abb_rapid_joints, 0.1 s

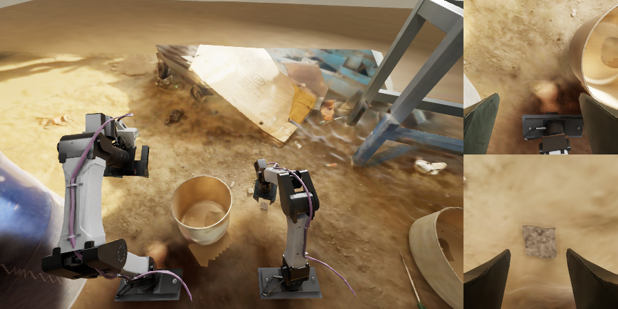R joints 10 119 72 -36 12 26, 353 -217 40, 15 -18 -97, -29 -95 14, 60. L joints 11 86 111 -86 6 10, 278 305 389, 49 0 -87, -1 -100 0, 87. Camera -104 -23 923, 66 -2 -75, -1 -100 2
T_ROB_R: MoveAbsJ [10.2,119.2,71.8,-36.0,12.0,25.9], vmax, fine, tool0;
T_ROB_R: g_MoveTo 60.1;
T_ROB_L: MoveAbsJ [11.0,85.5,110.8,-86.4,5.6,10.2], vmax, fine, tool0;
T_ROB_L: g_MoveTo 87.0;

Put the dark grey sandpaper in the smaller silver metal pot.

T_ROB_R: MoveAbsJ [10.3,120.2,72.1,-35.7,9.9,25.3], vmax, fine, tool0;
T_ROB_R: g_MoveTo 59.6;
